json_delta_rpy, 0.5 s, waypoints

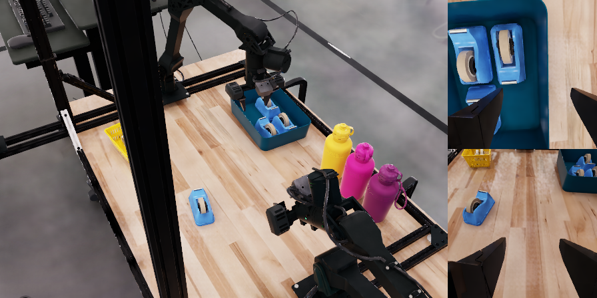R 5 -257 155, 1 83 -56, 100 0 1, 51. L 163 130 122, -1 -9 -100, -99 13 -1, 69. Camera -449 -754 981, 35 62 -70, 87 -49 0

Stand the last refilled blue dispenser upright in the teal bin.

{"right": {"position": {"x": 0.2, "y": -0.1, "z": 0.0}, "grip": 0.66}, "left": {"position": {"x": -176.7, "y": -117.5, "z": -5.0}, "rotation": {"roll": -8.3, "pitch": 1.8, "yaw": -5.1}, "grip": 0.88}}
